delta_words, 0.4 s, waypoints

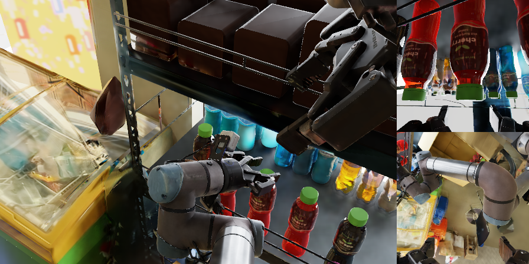R 82 226 304, -57 80 18, -26 4 -97, 88. L 168 710 725, 78 36 51, -53 -2 84, 60. Camera 965, 0 63 77, 100 0 0

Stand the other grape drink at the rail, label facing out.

R right 0 L left 89 up 4 away 117 ccw 12 close 1
